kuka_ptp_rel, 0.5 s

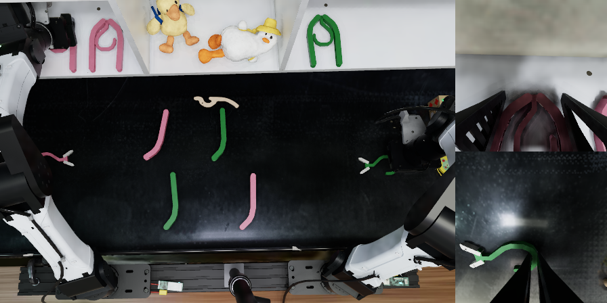R joints -34 107 61 -45 -1 -37, 251 -424 14, -2 2 -100, 3 -100 -2, 7. L joints 15 123 93 -12 11 9, 571 363 112, 74 0 -67, 1 -100 1, 73. Camera 67 -9 891, 24 -2 -97, -2 -100 1

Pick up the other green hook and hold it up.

R: PTP_REL {A1 6.41, A2 -6.02, A3 1.72, A4 -6.87, A5 -0.12, A6 16.19}
R: GRIP(0.0)
L: PTP_REL {A1 0.01, A2 0.05, A3 0.03, A4 -0.01, A5 0.00, A6 0.02}
L: GRIP(71.2)
